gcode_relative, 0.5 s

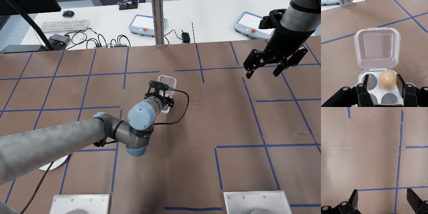R 512 -352 291, -14 -5 -99, -1 -100 6, 87. L 558 -3 91, 64 -22 -74, -35 -94 -2, 52. Camera 222 -14 694, 42 4 -91, -2 -100 -5

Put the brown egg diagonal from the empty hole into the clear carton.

T1 G91 G1 X0.0 Y0.0 Z0.0 A0.0 B0.0 C0.0 S87.5
T2 G91 G1 X0.1 Y-0.5 Z-0.5 A0.2 B-0.1 C-0.1 S52.1
